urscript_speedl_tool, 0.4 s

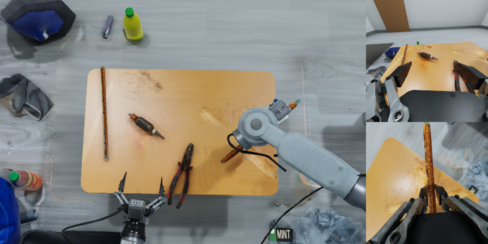R 247 1296 269, 21 96 16, 61 0 -79, 19. L -105 1255 131, 12 26 96, 99 1 -13, 101. Camera 1365, 1 98 22, 100 -1 0

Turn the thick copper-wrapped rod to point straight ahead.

speedl(in_tool([0.034, 0.006, 0.012, 0.17, 0.00, -0.66]), a=5) # right
rq_move(255) # right
speedl(in_tool([0.000, 0.000, 0.000, 0.00, 0.00, 0.00]), a=5) # left
rq_move(0) # left
